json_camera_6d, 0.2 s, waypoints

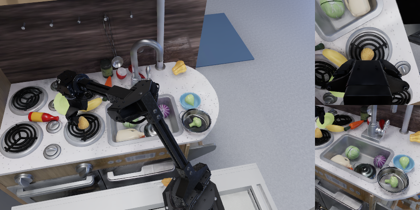R -250 27 776, -3 61 79, -29 75 -59, 48. Camera 711, 0 -62 -79
{"arm": {"position": [-0.250, 0.027, 0.776], "rotation": [0.958, 0.241, -0.156, -0.286, 0.753, -0.592], "gripper": 0.048}}

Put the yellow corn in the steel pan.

{"arm": {"position": [-0.250, 0.030, 0.780], "rotation": [0.956, 0.238, -0.171, -0.293, 0.754, -0.589], "gripper": 0.049}}
